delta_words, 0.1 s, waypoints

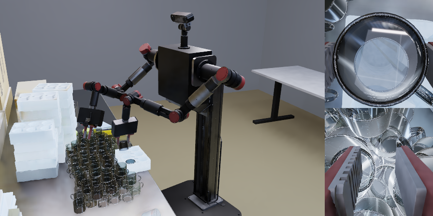R -427 784 1681, -17 87 -47, -94 0 34, 22. L -230 840 1729, -15 95 27, 88 0 48, 54. Base. Camera 964, 0 34 94, 100 0 0

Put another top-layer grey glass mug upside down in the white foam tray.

R down 1 tipaway 0 open 1 L down 1 away 1 tipleft 1 close 10 B500500500
